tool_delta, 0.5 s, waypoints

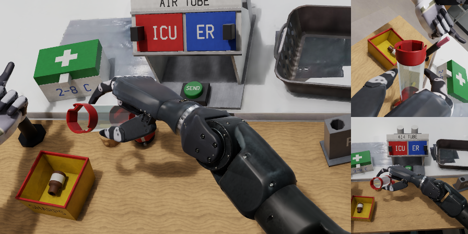R -252 576 496, -86 51 3, -26 -50 83, 41, tips 8 88 167, 8 148 177, -5 102 119, -25 104 120, -43 106 119. L -403 500 581, 44 -54 72, -9 77 63, 88, tips -18 70 167, -19 172 172, -2 100 118, 18 103 120, 36 106 119. Camera 693, -17 76 63, 98 22 0

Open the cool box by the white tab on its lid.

R449440461488546565459t500500500i500500500 L555570478477444455505t500500500i500499500m500500500
